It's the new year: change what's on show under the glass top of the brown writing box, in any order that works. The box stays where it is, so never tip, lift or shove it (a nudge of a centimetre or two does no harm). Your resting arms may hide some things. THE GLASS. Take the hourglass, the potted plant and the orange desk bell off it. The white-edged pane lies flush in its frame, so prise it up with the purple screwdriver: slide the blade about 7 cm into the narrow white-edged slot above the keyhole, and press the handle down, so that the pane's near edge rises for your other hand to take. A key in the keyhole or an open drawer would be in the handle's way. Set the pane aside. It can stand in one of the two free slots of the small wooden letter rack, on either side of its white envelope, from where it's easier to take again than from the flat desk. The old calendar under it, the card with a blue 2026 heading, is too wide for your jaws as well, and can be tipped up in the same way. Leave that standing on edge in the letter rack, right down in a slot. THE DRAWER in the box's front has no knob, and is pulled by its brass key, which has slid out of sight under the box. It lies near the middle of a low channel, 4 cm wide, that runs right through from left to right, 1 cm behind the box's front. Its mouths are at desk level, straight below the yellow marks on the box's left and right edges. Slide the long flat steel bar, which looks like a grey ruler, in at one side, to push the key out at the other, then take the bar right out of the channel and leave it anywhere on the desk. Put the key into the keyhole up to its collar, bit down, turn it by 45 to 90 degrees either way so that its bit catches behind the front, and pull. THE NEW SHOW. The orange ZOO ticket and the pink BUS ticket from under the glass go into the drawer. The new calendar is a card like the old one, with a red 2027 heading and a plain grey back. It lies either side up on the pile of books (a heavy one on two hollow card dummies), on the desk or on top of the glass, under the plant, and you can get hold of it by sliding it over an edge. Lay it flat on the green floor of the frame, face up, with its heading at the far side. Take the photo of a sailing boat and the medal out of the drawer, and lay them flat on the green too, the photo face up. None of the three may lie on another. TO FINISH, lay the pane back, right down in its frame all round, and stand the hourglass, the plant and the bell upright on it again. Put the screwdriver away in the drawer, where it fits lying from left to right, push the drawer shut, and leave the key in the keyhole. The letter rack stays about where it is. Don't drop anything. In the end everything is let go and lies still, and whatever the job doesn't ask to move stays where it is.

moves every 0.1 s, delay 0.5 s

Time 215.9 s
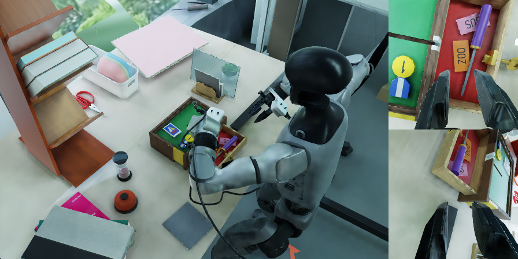C550 R553737451428561466432428515026e625692465 L514732423522586546591499458026e510684361

R493522495504497501500 L460479483515490500500
R491514500501497500500 L464481484512490500500
R487504503499497501500 L471484488509492501500e500507499
R485500504 L475487490507493501500e499508500
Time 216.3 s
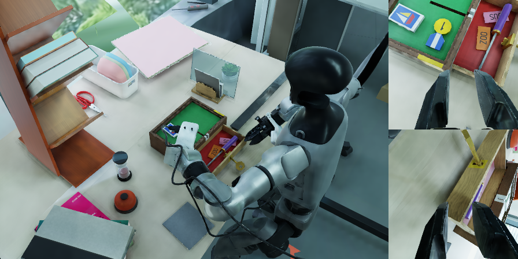C550 R548744436427563474438423486026e622707461 L498727413518571568597499475026e516682347

R479498509 L483488496505496503500
R474497513 L487489499503498504500
R472497515 L494494501501499503500
R473497515 L495496501501499503500
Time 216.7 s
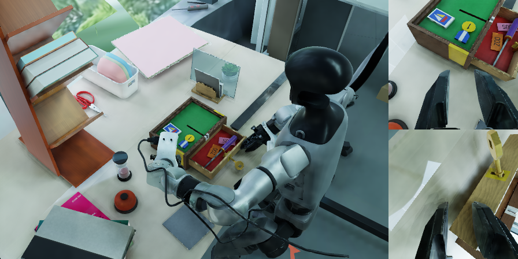C550 R545750437428565477438424481026e619713459 L488723407514562577599497484026e518682345

R477497511 L495495501500499503500
R480498508 L494495500500499503500
R484498505 L496496501
R486497504 L497499500
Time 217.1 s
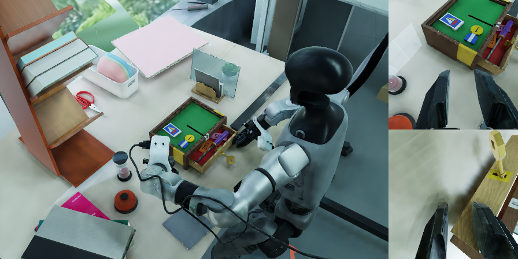C550 R537751444428565476438424481026e612713462 L484721405512557581599497487026e517684345

R488497503
R487497503
R490497501
R493497499
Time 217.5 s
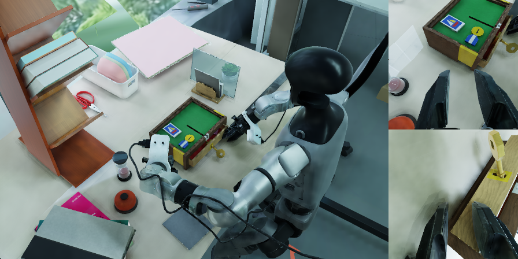C550 R531751449428565475438424482026e607713464 L484720406511557581599498487026e517684345

R493496499
R493496499
R494496500
R494495500
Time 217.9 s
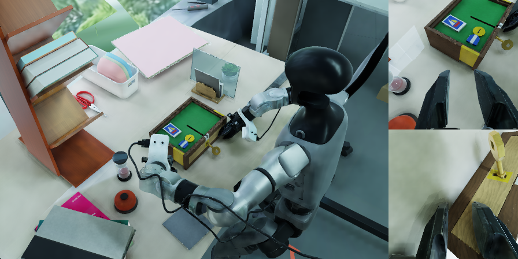C550 R528751451429565474437424482026e603713465 L483720406511558581599499488026e517684345

R494495500
R494495500
R500492495 L497499496495496499540
R505490490 L495497493489493497540
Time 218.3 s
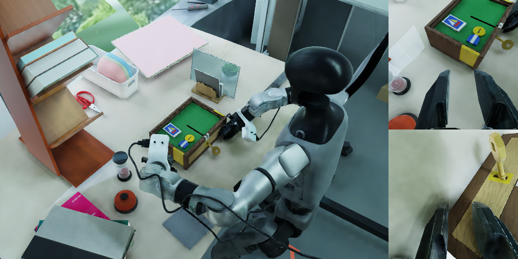C550 R528751451429565473437424482026e603713465 L483720406511558581599499488026e517684345

R509488487 L492499489481488495531
R510488482501498502500 L491504486476485493512
R505491487501498502500 L491514483473481492500
R500493490501498502500 L493523483472479490500
R498496493500498502500 L498534483473478490500
R499497493 L500540482475477491500
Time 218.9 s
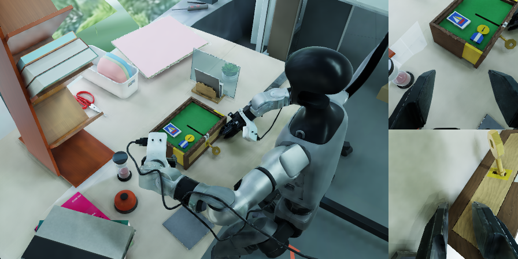C550 R530750450428565475437424484026e605713465 L481718405506565576600497495067e517682346

R499497493500498502500 L508547476478475493500
R498497493 L514548475482474495500
R499498494 L521538472487476497500
R500499496 L523526474492479500500
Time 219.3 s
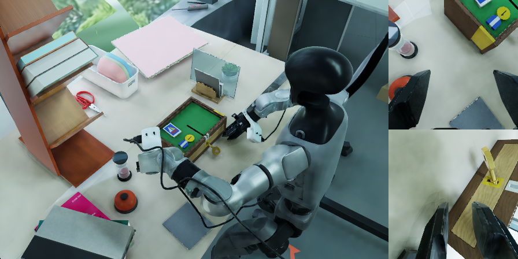C550 R532748449428565476437424483026e607713465 L478721401499582557598490516070e515681349

R500499497 L521511478496483502500
L518503482498486503500
L513498489500490503500
L511498491501492503500
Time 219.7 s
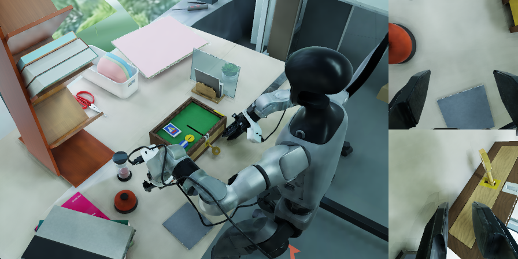C550 R531748448428564475438423482026e607713465 L480738392492595530587492548070e514684350

L506499498502496502500
L503499502
L501499505
L502500502
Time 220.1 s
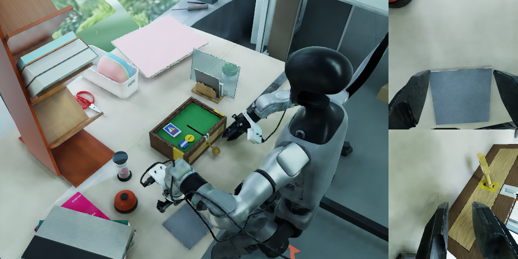C550 R531747447427564475439423482026e607713465 L488745380484597518573500568070e519685343

L501500502
hold
hold
hold
